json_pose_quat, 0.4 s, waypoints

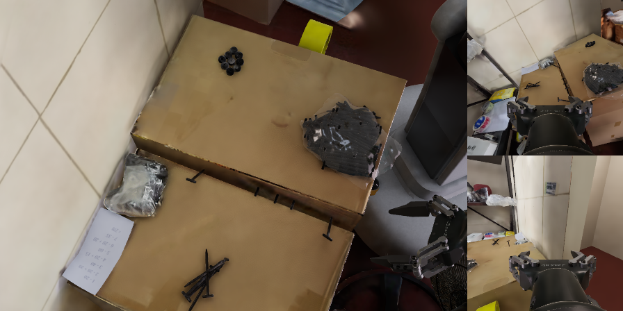R 422 -329 197, 93 28 -25, 29 -96 1, 102. L 458 260 165, 67 -48 -57, -73 -57 -38, 102. Camera 744 373 961, -16 -37 -92, -92 40 0
{"right": {"position": [0.422, -0.329, 0.197], "rotation": [0.086, -0.781, -0.117, -0.607], "gripper": 0.102}, "left": {"position": [0.458, 0.260, 0.165], "rotation": [0.031, 0.755, -0.461, 0.465], "gripper": 0.102}}

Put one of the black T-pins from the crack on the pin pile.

{"left": {"position": [0.462, 0.227, 0.141], "rotation": [-0.007, 0.692, -0.633, 0.347]}}
